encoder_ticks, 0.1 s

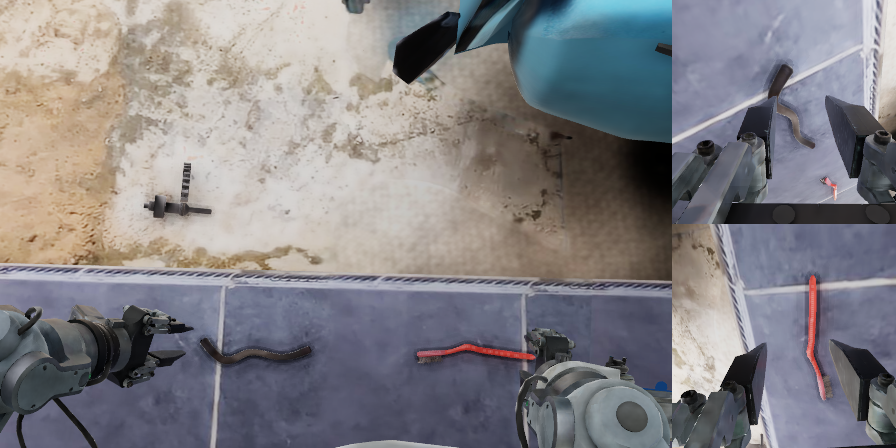R joints -92 63 7 115 112 28 54, 237 -168 266, 32 8 -94, -95 1 -32, 43. L joints 97 -49 -25 -98 -137 18 -40, 216 253 227, 21 -43 -88, 92 -22 33, 31. Camera 106 49 1338, 24 3 -97, 11 -99 0
1004,2760,2128,3361,3318,2370,2658,43,3148,1487,1767,939,488,2256,1590,31

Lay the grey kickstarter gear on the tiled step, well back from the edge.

987,2738,2154,3423,3321,2374,2691,50,3077,1513,1842,896,657,2230,1563,38
